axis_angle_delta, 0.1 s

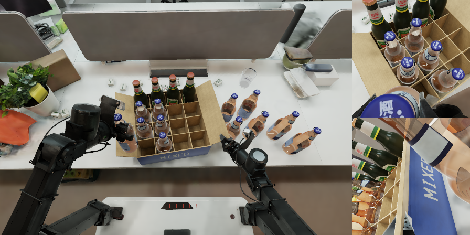R 305 -196 154, 84 49 -24, 9 -56 -82, 4. L 279 192 337, 64 -27 -72, -38 -92 1, 40. Camera -8 2 896, 48 0 -87, 0 -100 0

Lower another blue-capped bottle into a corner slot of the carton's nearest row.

right position: 0.0 0.0 0.0; rotation: -0.91 0.30 0.26 0.1; gripper: 0.0
left position: 0.0 -2.8 0.8; rotation: -0.26 -0.75 -0.61 7.3; gripper: 0.0
